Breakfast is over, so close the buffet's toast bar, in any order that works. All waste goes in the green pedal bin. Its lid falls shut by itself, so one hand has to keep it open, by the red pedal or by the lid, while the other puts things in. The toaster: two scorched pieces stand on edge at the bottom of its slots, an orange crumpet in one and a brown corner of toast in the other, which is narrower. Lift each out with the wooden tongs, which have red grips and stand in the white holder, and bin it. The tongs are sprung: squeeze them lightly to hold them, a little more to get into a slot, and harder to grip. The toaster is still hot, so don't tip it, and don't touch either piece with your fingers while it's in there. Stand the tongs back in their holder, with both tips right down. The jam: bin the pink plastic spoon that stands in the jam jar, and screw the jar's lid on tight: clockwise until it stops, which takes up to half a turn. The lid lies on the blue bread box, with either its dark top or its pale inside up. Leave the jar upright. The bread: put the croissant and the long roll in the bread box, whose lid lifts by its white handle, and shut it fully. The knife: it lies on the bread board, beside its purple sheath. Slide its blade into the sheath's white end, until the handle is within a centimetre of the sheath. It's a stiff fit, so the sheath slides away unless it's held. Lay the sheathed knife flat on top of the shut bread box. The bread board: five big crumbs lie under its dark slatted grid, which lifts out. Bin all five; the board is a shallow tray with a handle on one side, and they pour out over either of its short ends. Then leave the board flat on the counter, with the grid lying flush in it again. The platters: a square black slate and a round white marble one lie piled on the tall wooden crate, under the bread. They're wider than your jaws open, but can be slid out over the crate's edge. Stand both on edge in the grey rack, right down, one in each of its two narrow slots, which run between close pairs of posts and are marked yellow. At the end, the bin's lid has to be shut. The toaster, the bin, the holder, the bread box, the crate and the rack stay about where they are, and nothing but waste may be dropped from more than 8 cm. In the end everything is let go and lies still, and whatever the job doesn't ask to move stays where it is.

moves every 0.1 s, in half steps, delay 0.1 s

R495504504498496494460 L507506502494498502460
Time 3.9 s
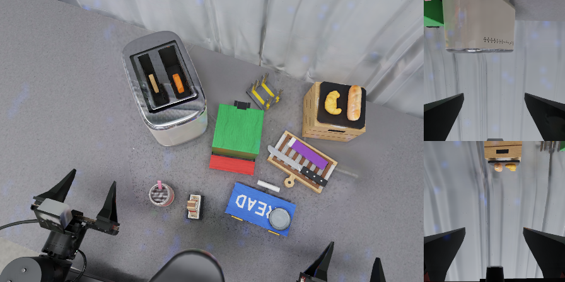C574 R567640236534505594406501534083 L442640272528512595404501528084

R490508507496490487460 L512512507486494502460
R483510511489484478460 L518516511478488504461
R484504509493486483460 L509502510488490502480
R491500505498492492462 L498492507498492499492
R497498503501498498478 L495488504
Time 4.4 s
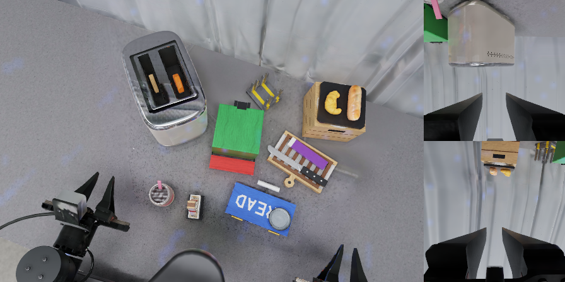C574 R565641237528508596405512527012 L446645272525525594403500526031

L497490503
L499492502
L498492501
L498492501
L500492500
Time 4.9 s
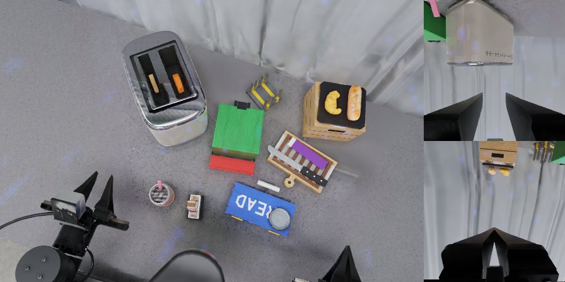C574 R565641237527507596404512526000 L446644273524525594403500525031

L501494502
L499494502
L498492501
L498492501
L498492501
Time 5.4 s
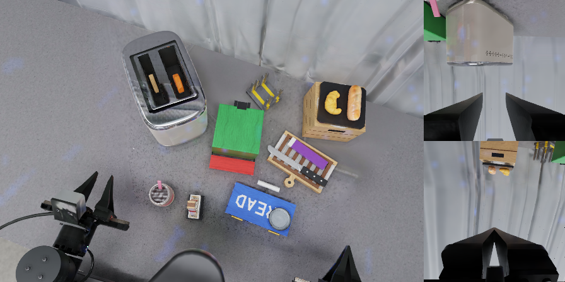C574 R565641238528507596404513526000 L446644273524525594403500525031

L499494502
L499494502
L500494500
L500492500
L500492500
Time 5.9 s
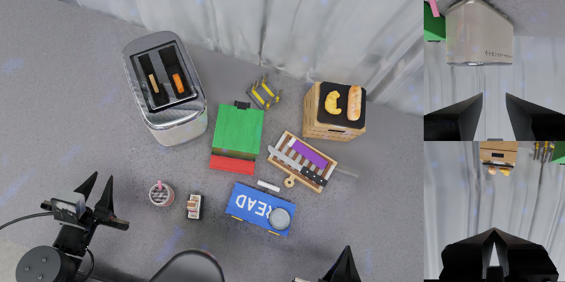C574 R565641238528507596404513526000 L446644273524525594403500524031

L499494502
L499494502
R495476504504494493500 L506500500494498500500
R492452509509488483500 L513506500487498500500
R484450517510480472500 L521516502475494501500
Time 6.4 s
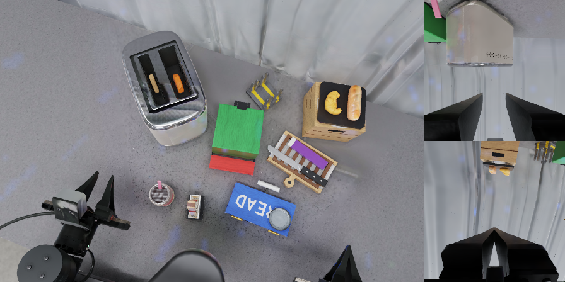C574 R565639238527506596404515526000 L447645273524528593403501524031

R478462525506474465500 L526524503468492503500
R476480530501472462500 L530526504466490504500
R477486534503472462500 L530526504464490505500
R479500533501472462500 L532526503464488505500
R478510532499472463500 L534526502464488505500
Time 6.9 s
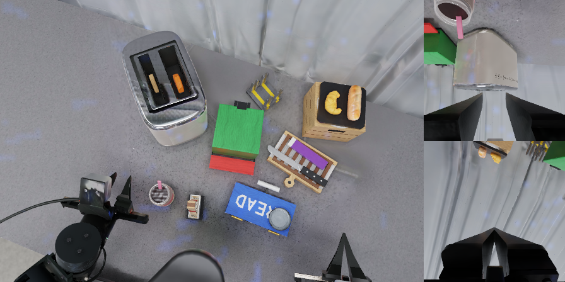C574 R561636244509502600408538507000 L454651273518553583402502520031

R474526524495470464500 L531528499462486505500
R472534519494470466500 L529526498462486507500
R468542512490470467500 L525528494463484509500
R464550506489472470500 L525530493463484509500
R462548505487470470500 L520534490464484511500
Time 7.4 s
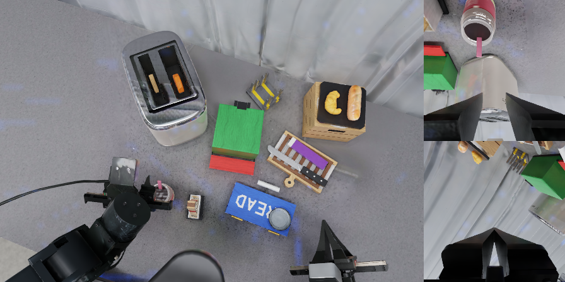C574 R556646249488511599421559484000 L462657273506576564401500510031

R462542507489470470500 L519536488464484511500
R466532512491470469500 L514536485464486511500
R469526515491470471500 L512538484465486510500
R470522519493468471500 L506530484471488509500
R468526518491468471500 L502524487479490506500
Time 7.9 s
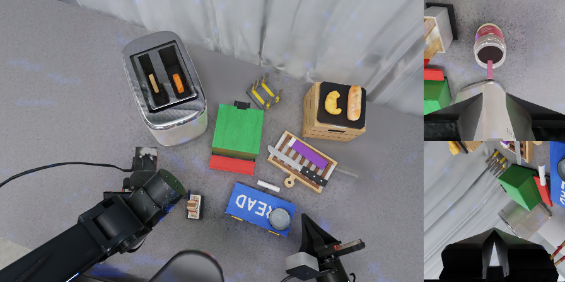C574 R549653253471523593443574464000 L467665270494591541400493501031

R468526518491468469500 L498510494489494505500
R468526518491468469500 L497504497495498504500
R467528516491468471500 L496500499
R467528516490470472500 L496502499
R467528516490470472500 L496502499
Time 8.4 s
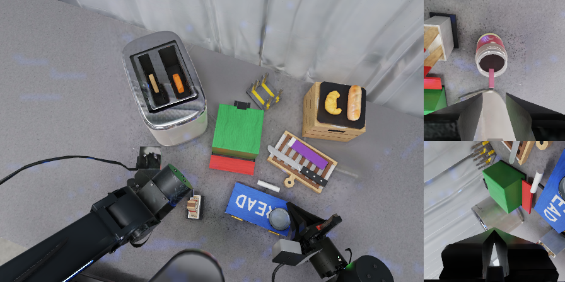C574 R542658259458537583474583450000 L468667269491593534400491499031

R470528517489470470500
R470530517489470470500
R468530518491470471500
R468532518490470472500
R468532520490470472500
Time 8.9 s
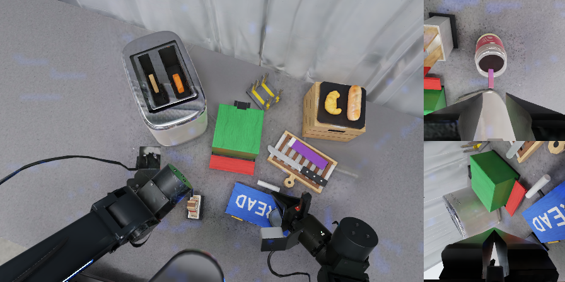C574 R535662265451553570507582443000 L467668269491594534400491498031

R470530519490470472500
R472532517489470470500
R471532515489470470500
R469534515489470470500
R471536515488470472500
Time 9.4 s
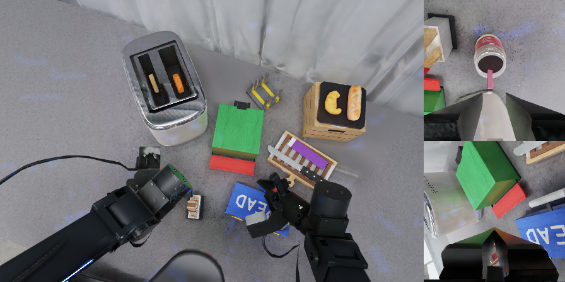C574 R528668272451568555541573445000 L467668269490594534400490498031

R473536514488470472500
R472536512487470470500
R474536512487470470500
R476540511487470470500
R478542509487470470500
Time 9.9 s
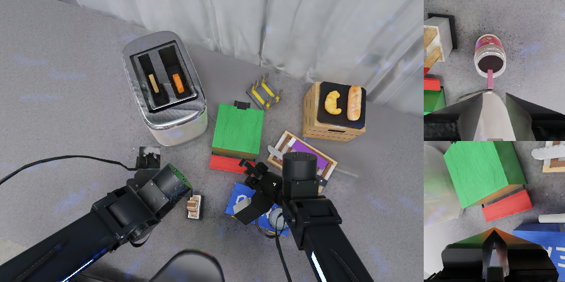C574 R522674279458581540569557455000 L467668269490594534400490498031

R479544506487472470500
R483540505488474474500
R491532498490482482500
R494528495489484484500
R494528495490486486500
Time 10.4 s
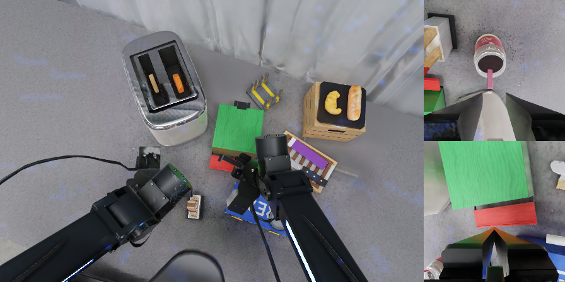C574 R517680284469590530586540468000 L467668269490594534400490498031

R492528494490488486500
R493526492490488488500
R495522491491490492500
R497522490491492492500
R498522492491492490500
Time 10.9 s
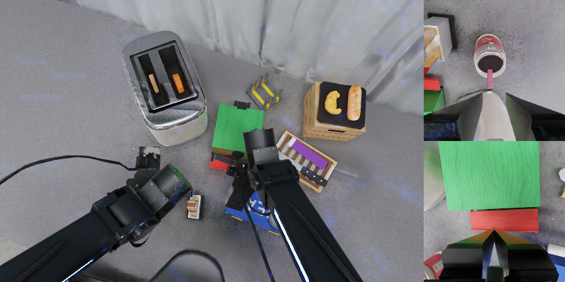C574 R516684285475593526592531476000 L467668269490594534400490498031

R498520492491492490500
R498516488490494495500
R500514485491498498500
R500512485492500500500
R500512487494500500500
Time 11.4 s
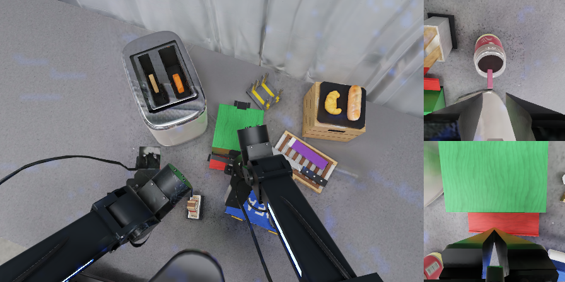C574 R515686286479595524594527479000 L467668269490594534400490498031

R500512487494500500500
R500512487494500500500
R500510487492500500500
R500510487492500500500
R500510487494500500500
R500512485494500500500
R500512485492500500500
R500508487494500502500
R500508487494500502500
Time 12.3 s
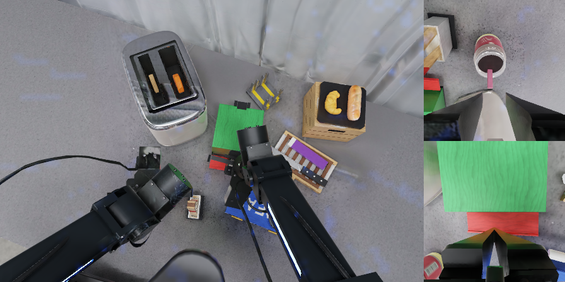C574 R515686286479595524594526479000 L467668269490594534400490498031

R500508487494500502500
R499506490494500502500
R499506490494500502500
R499506490494500502500
R499506490494500502500
R499506490494500502500
R499506490494500502500
R500504494
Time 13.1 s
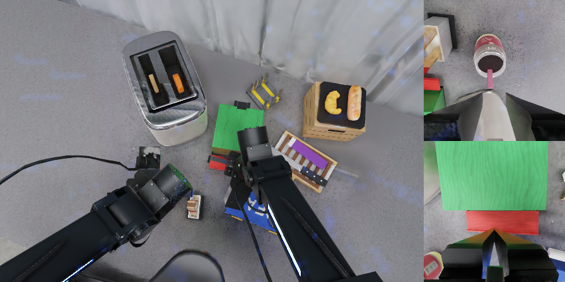C574 R515686285479595523594526479000 L467668269490594534400490498031

R501504496
R501504498
R501504496
R501504496
R501504496
R501504496
R501504496
R499504498
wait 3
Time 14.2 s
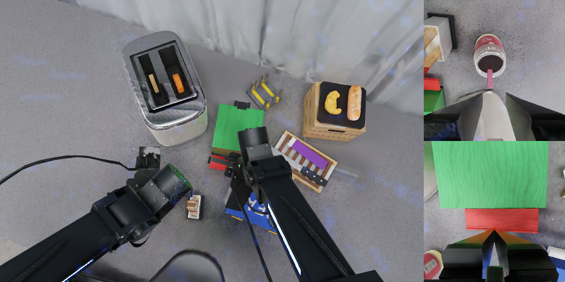C574 R515687284478595521594526479000 L467668269490594534400490498031

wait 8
R509486489498498499500 L488500508496496501500
R517472478495496497500 L475500516492490502500
R535456469493490492500 L466502519485484505500
R542454467493486490500 L465504515481484506500
R538466472493488490500 L473504508483486505500
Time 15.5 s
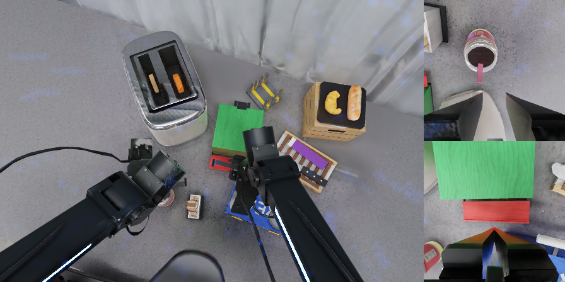C574 R519682281479596517595524480000 L462667273485595528401488490031

R533494492496488487500 L499504496484488503500
R527516507497488484500 L519504486486490502500
R526526511499490484500 L522504483488490502500
R523522508498492486500 L518502484490490501500
R519514509499494490500 L513502488492492500500
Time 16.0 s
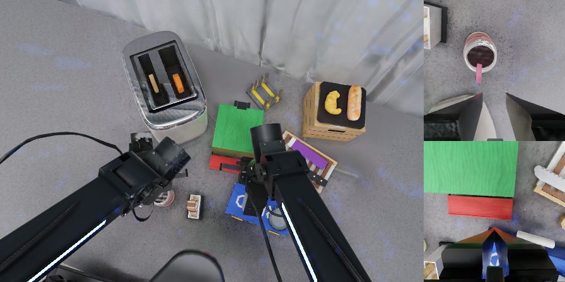C574 R524683280487598512598515487000 L463668273480596518403483483031

R515512508501494489500 L513502488492494500500
R512514507499496490500 L515502487494496500500
R511514507500496492500 L515502487494496500500
R508514506500496492500 L516502489494496502500
R508512506502496491500 L516504489494496502500
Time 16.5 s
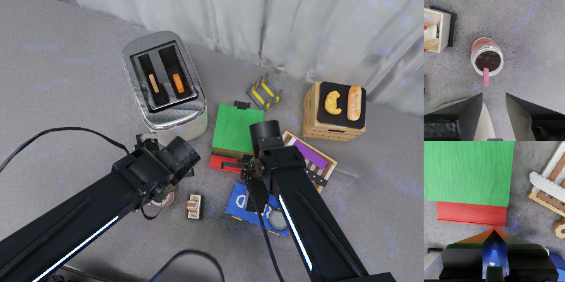C574 R527686281491599511599510489000 L466668272479597514404482480031

R506508507502496493500 L509504489
R506504505 L503502491
R505500503 L500500494
R505500503 L501500496
R504500501 L503502495
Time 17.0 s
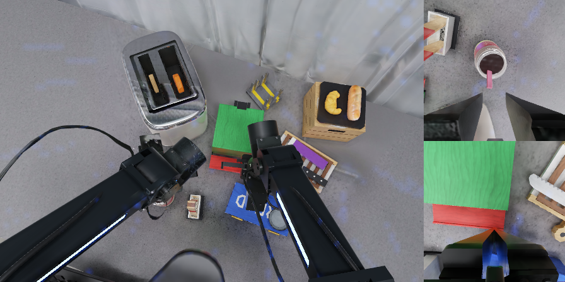C574 R527687282493599511599508490000 L468668271478597513404481479031

R504500501 L503502495
R504500501 L500502494
R504500501 L500502494
R504500501 L500502494
L500502494
L500502494
L501502496
hold
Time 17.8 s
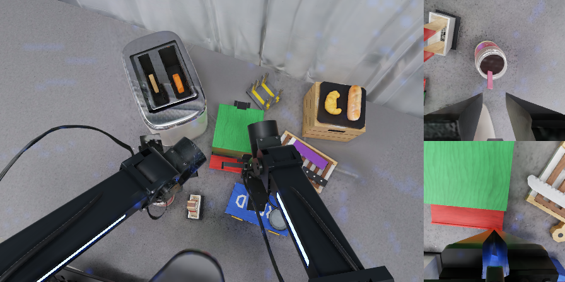C574 R528687282494599512599507491000 L468668271478597512404481479031

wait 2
L499512504497502497500
L499522511494502493500
L496530514494504493500
L497534511496504495500
L498532507
